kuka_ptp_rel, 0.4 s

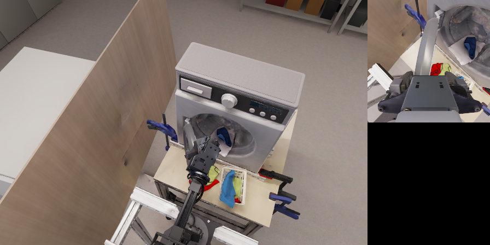R joints -1 -34 30 20 74 -46, 200 55 317, 33 30 -89, 69 -72 1, 53. Camera -137 -43 1009, 51 22 -83, 39 -92 -1

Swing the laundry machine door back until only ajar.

PTP_REL {A1 -9.97, A2 8.11, A3 -4.26, A4 7.40, A5 3.89, A6 -22.12}
